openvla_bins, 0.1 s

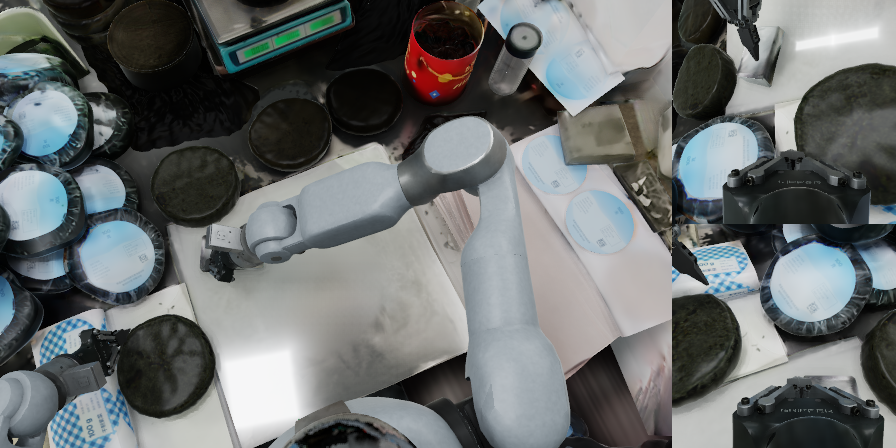R -274 93 1209, -58 26 78, 1 -95 32, 0. L -408 209 1140, 20 -22 96, 27 95 16, 0. Camera 1277, 0 -32 -95

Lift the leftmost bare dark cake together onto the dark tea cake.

130 123 130 128 130 133 0 127 118 132 126 126 133 0
